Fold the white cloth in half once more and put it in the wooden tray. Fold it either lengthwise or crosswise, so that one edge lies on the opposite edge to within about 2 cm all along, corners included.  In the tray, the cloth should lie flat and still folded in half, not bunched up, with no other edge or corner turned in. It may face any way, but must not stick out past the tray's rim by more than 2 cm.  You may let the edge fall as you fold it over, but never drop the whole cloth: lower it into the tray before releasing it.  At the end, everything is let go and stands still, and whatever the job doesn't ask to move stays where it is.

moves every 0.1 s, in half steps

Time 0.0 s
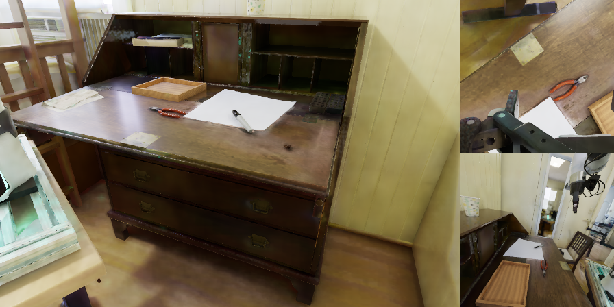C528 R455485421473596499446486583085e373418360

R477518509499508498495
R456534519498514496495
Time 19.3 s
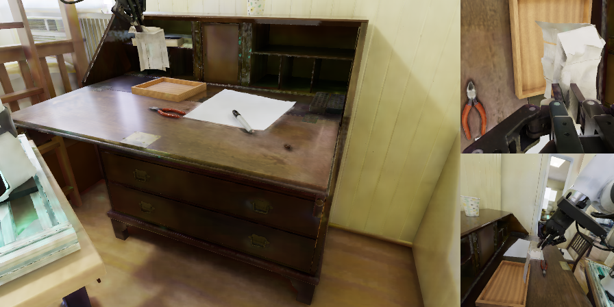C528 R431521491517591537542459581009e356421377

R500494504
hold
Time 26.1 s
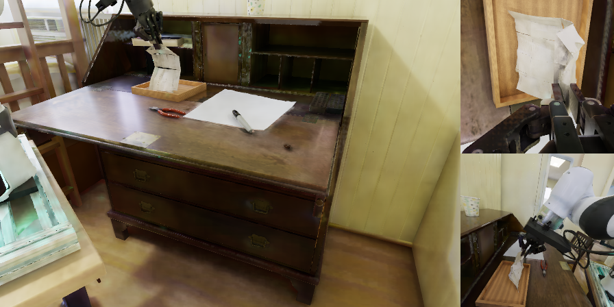C528 R441536504523592531539462584009e384419393

R512496567517502512492
R513506574515500513492
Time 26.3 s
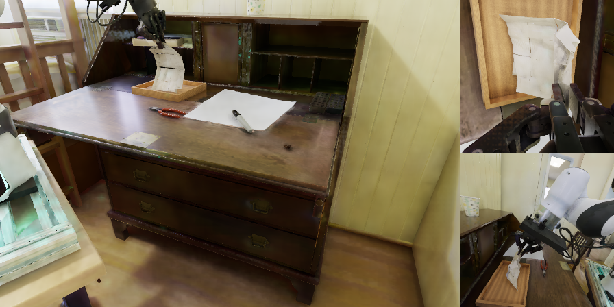C528 R443536508523591533539460583009e395420392

R514524575512500512492
R515536577508500512492
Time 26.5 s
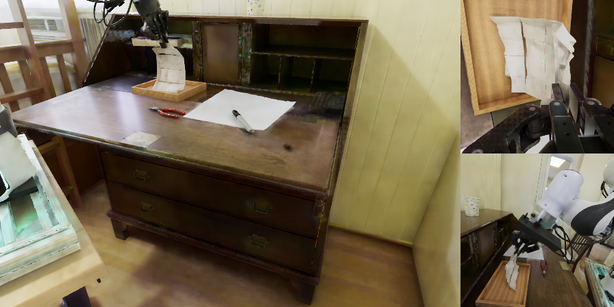C528 R444536511522591536540458582009e404421392

R517542578504502509492
R520546575503502507492
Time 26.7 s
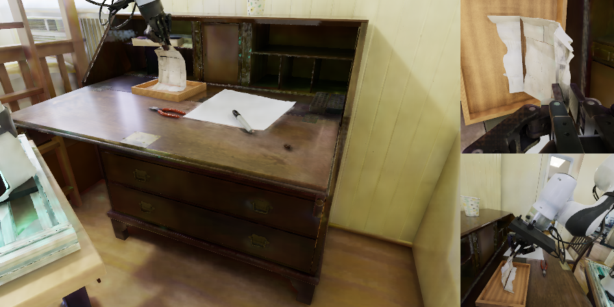C528 R445539515520591537540458581009e410424394

R524548573503502505492
R520554559
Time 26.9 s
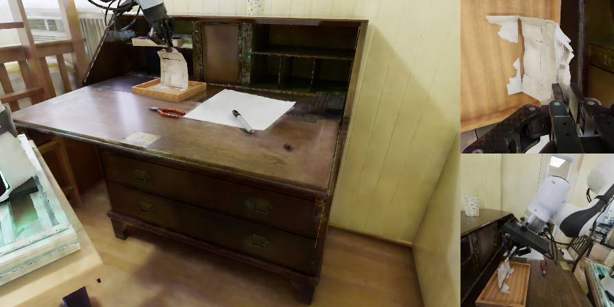C528 R447541519520591537540458581009e415427396

R517560549
R509560533
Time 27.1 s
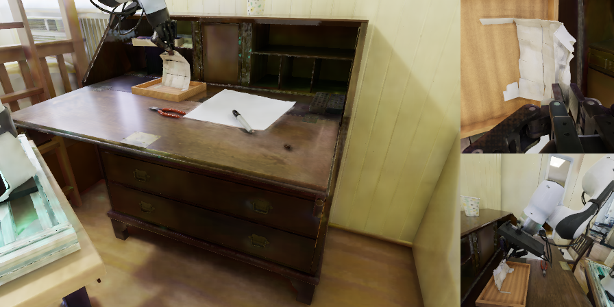C528 R448544521519591537541458581009e419429399

R503558521
R497544508
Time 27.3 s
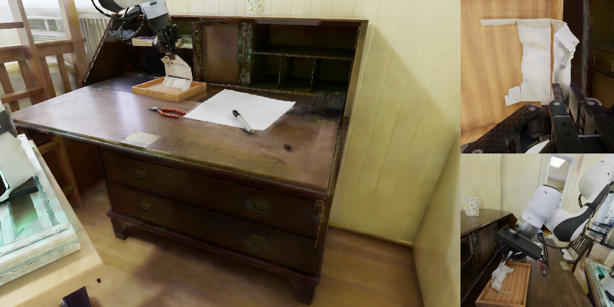C528 R448548522518591536541459582009e421431400

R493530503
R488520493
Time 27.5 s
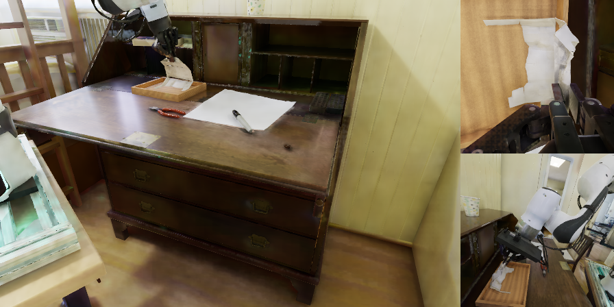C528 R448549521518592536541460582009e421431401

R482518482
R475526467
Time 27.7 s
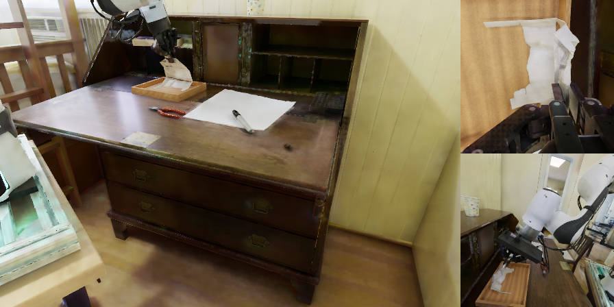C528 R447550521518592536542460582009e421431401

R474530455
R473536449
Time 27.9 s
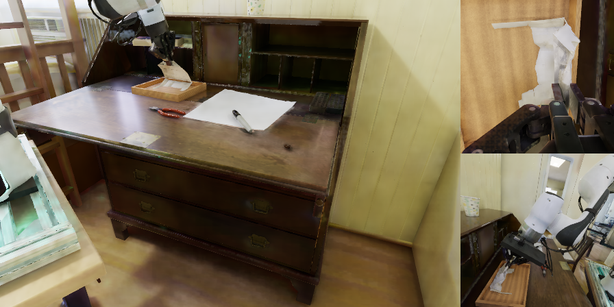C528 R445553518517592536542460582009e420431400

R473542444
R474550450
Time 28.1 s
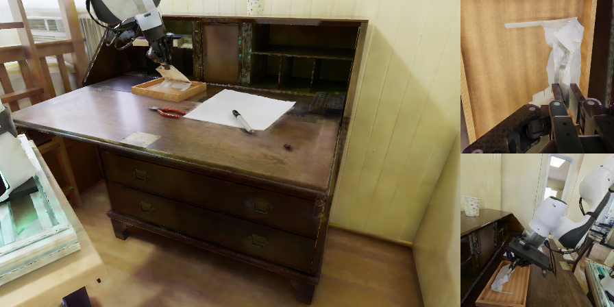C528 R444556514518592536541460582009e420430400

R476552458
R478548468
